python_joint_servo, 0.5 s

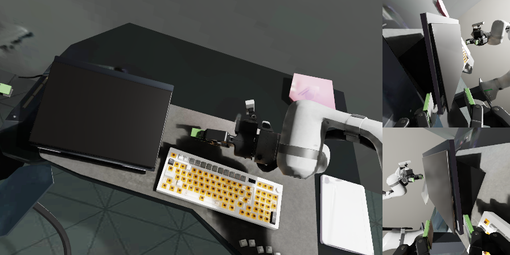R joints 119 -48 -107 -138 64 151 -80, 483 -103 166, 10 94 -32, 44 -33 -84, 55. L joints -80 -48 114 -136 -29 124 72, 453 408 153, 20 -94 -29, -41 -35 84, 55. Camera 0 3 864, 58 -10 -81, 17 -95 25
right.servo_j([2.068, -0.837, -1.867, -2.406, 1.123, 2.632, -1.404])
right.gripper.move(0.055)
left.servo_j([-1.401, -0.841, 1.994, -2.372, -0.513, 2.164, 1.249])
left.gripper.move(0.055)

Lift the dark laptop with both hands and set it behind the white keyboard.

right.servo_j([2.163, -0.960, -1.974, -2.324, 1.074, 2.580, -1.452])
left.servo_j([-1.476, -0.935, 2.069, -2.305, -0.480, 2.124, 1.258])
